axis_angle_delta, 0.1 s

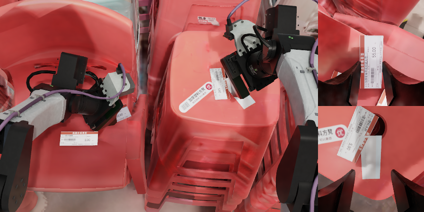R 488 -267 119, 40 22 -89, 53 -85 3, 62. L 458 59 19, 28 -65 -71, -92 -40 1, 36. Camera 2 -1 928, 47 -6 -88, -3 -100 6

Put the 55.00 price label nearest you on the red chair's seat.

right gripper: 6.2
left position: 0.0 0.2 2.2; rotation: 0.01 -1.00 -0.07 2.5; gripper: 2.9
